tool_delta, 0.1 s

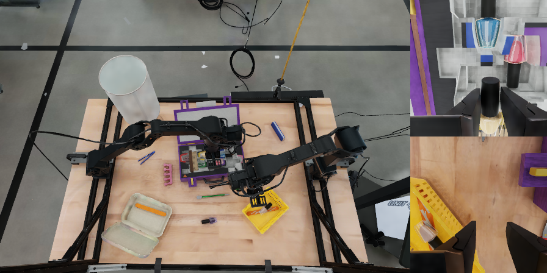R 172 964 221, 0 100 0, -12 0 99, 24. L 17 988 367, 0 100 0, 11 0 -99, 15. Camera 1055, -1 91 41, 100 1 0

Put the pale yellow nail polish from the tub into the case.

R500500500500500500499 L498500503500500500485
